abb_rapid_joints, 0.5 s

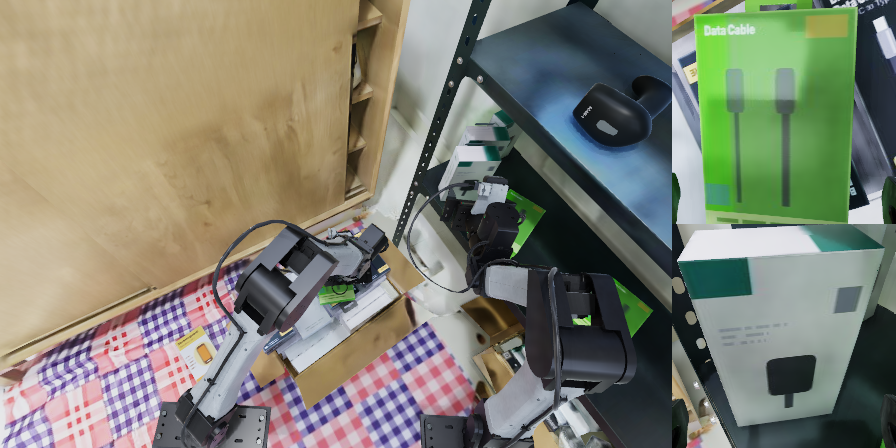R joints -1 106 42 47 2 0, 485 -269 506, 95 -7 -29, -6 -100 1, 97. L joints -38 137 80 -27 -16 -48, 364 26 291, 26 15 -95, 21 -97 -10, 98. Camera -8 31 1226, 49 1 -87, 4 -100 2
T_ROB_R: MoveAbsJ [-1.3,105.5,41.9,46.9,2.4,0.0], vmax, fine, tool0;
T_ROB_R: g_MoveTo 97.2;
T_ROB_L: MoveAbsJ [-38.0,136.8,80.1,-26.7,-16.3,-48.1], vmax, fine, tool0;
T_ROB_L: g_MoveTo 97.7;

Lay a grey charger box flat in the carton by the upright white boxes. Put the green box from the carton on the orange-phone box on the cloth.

T_ROB_R: MoveAbsJ [-1.4,105.5,42.4,46.9,1.5,0.0], vmax, fine, tool0;
T_ROB_R: g_MoveTo 98.2;
T_ROB_L: MoveAbsJ [-37.8,138.4,81.1,-26.4,-17.3,-48.1], vmax, fine, tool0;
T_ROB_L: g_MoveTo 98.2;
